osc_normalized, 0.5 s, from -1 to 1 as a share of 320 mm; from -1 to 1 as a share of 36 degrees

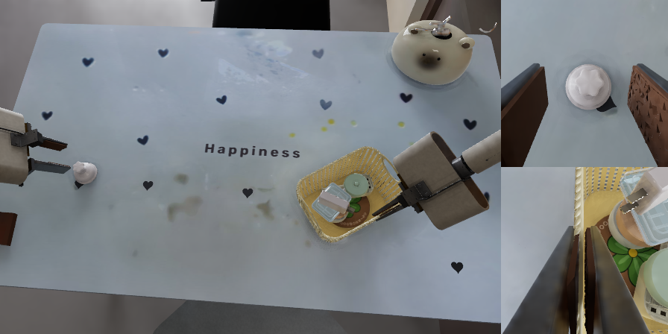R 427 -260 86, -26 59 -76, 86 51 11, 2. L 523 401 97, 18 -48 -86, -94 -33 -1, 47. Camera 196 -57 849, 39 7 -92, 5 -100 -5

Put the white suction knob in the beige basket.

[0.000, 0.000, 0.000, 0.000, 0.000, 0.000, 1.00, -0.007, -0.024, -0.159, 0.006, 0.004, 0.014, -0.10]
